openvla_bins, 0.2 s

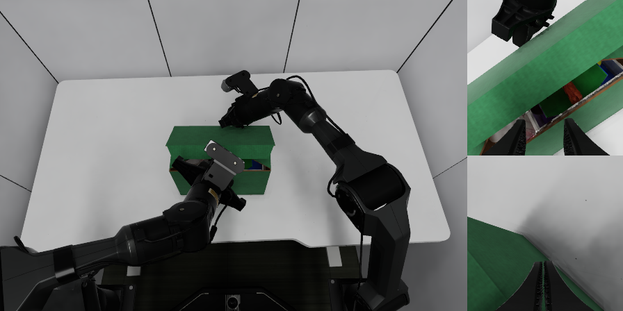R -18 -94 818, -59 15 80, 69 -42 59, 0. L -37 30 679, 13 -35 93, 82 57 10, 27. Camera 880, 0 -42 -91

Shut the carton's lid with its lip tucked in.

129 127 127 131 129 129 0 128 124 126 130 118 153 71
